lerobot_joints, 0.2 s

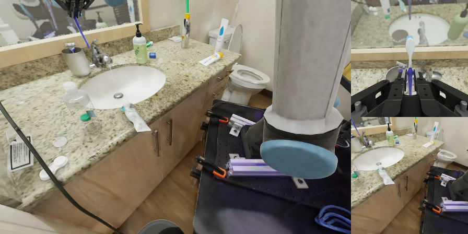R joints -205 -65 86 -156 -94 7, 767 -221 246, 61 -35 -71, -53 -85 -4, 12. Camera 302 347 358, 8 -70 -71, -99 -16 4
{"j1.pos": -204.5, "j2.pos": -65.1, "j3.pos": 86.1, "j4.pos": -155.8, "j5.pos": -93.7, "j6.pos": 6.7, "grip.pos": 14}

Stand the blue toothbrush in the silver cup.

{"j1.pos": -202.2, "j2.pos": -57.4, "j3.pos": 79.1, "j4.pos": -164.1, "j5.pos": -95.4, "j6.pos": 3.9, "grip.pos": 0}
